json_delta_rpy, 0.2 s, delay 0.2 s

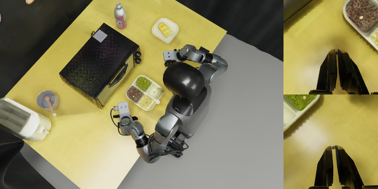R 205 -175 63, 41 42 -81, 71 -71 0, 5. L 219 167 52, 45 -44 -77, -68 -73 2, 4. Camera -13 325 1232, 18 -23 -96, -79 -62 0

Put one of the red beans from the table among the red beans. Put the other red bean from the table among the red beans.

{"right": {"position": {"x": 0.8, "y": 4.3, "z": 1.8}, "rotation": {"roll": 0.1, "pitch": 0.2, "yaw": 0.9}, "grip": 0.00}, "left": {"position": {"x": 1.1, "y": -9.5, "z": -0.4}, "rotation": {"roll": -0.4, "pitch": -0.3, "yaw": -0.7}, "grip": 0.00}}
